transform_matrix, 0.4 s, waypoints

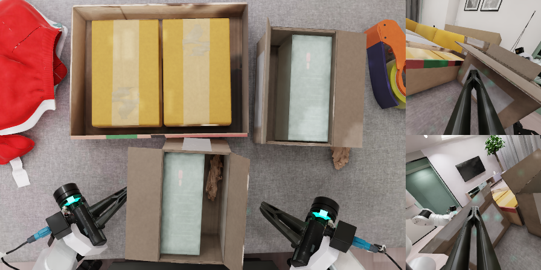R 201 -105 158, 55 81 18, 76 -41 -50, 0. L 208 120 88, 65 -73 20, -75 -57 34, 0. Camera 296 10 846, 2 -2 -100, 5 -100 2
right matrix: 0.334 0.762 0.555 0.201 -0.414 -0.410 0.813 -0.105 0.846 -0.502 0.178 0.158; gripper: 0.000
left matrix: 0.139 -0.746 0.652 0.208 0.371 -0.571 -0.733 0.120 0.918 0.343 0.197 0.088; gripper: 0.000

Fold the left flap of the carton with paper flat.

left matrix: 0.142 -0.746 0.650 0.206 0.370 -0.569 -0.734 0.105 0.918 0.345 0.196 0.094
